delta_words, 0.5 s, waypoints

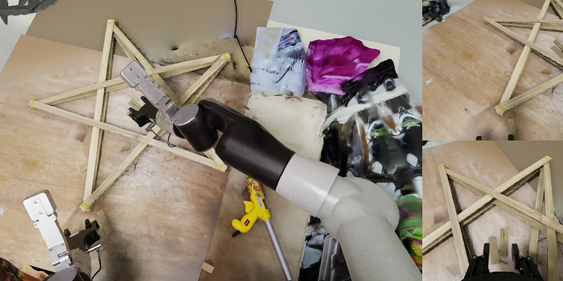R -174 901 440, -57 64 52, 66 -1 75, 34. L -287 887 136, -27 79 56, 90 -1 44, 40. Camera 987, 0 93 36, 100 0 0

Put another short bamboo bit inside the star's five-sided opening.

R left 24 up 22 near 73 tipnear 1 ccw 3 open 1 L right 0 tipaway 0
